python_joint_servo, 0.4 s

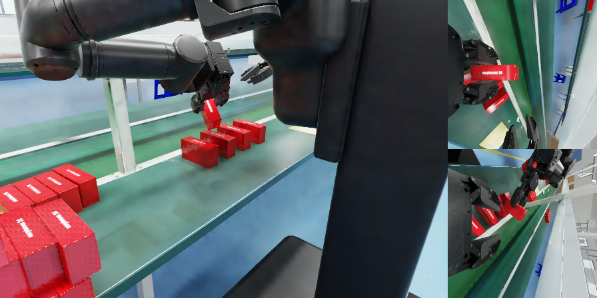R joints 98 -65 -78 -139 -64 7 30, 326 -234 215, 47 74 -49, 83 -56 -6, 66. L joints 103 137 72 -142 99 -5 65, 335 -61 155, 60 -50 -62, -48 -85 22, 40. Camera -286 584 375, 60 -70 -38, -76 -65 1
right.servo_j([1.702, -1.135, -1.367, -2.430, -1.122, 0.130, 0.515])
right.gripper.move(0.066)
left.servo_j([1.802, 2.396, 1.262, -2.482, 1.730, -0.079, 1.135])
left.gripper.move(0.040)

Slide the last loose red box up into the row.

right.servo_j([1.729, -1.251, -1.461, -2.341, -0.926, 0.256, 0.680])
right.gripper.move(0.070)
left.servo_j([1.698, 2.336, 1.342, -2.512, 2.153, -0.037, 1.226])
left.gripper.move(0.000)
